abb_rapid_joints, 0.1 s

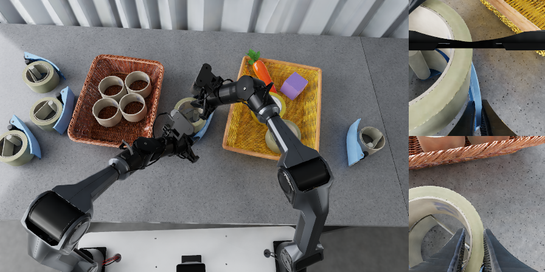R joints 19 119 -100 38 53 -66, 453 -23 99, 26 63 -73, 93 -38 0, 16. L joints -34 104 -58 -84 16 91, 350 -17 44, 46 -60 -65, -78 -63 3, 5. Camera -2 -1 868, 40 -5 -92, -4 -100 4
T_ROB_R: MoveAbsJ [19.0,119.0,-100.4,38.1,52.9,-66.5], vmax, fine, tool0;
T_ROB_R: g_MoveTo 15.6;
T_ROB_L: MoveAbsJ [-34.5,104.5,-57.9,-83.9,15.9,91.1], vmax, fine, tool0;
T_ROB_L: g_MoveTo 5.2;

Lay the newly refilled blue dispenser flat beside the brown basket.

T_ROB_R: MoveAbsJ [19.1,120.2,-98.9,39.3,51.4,-67.9], vmax, fine, tool0;
T_ROB_R: g_MoveTo 0.3;
T_ROB_L: MoveAbsJ [-34.5,104.5,-57.9,-83.9,16.0,91.2], vmax, fine, tool0;
T_ROB_L: g_MoveTo 0.0;
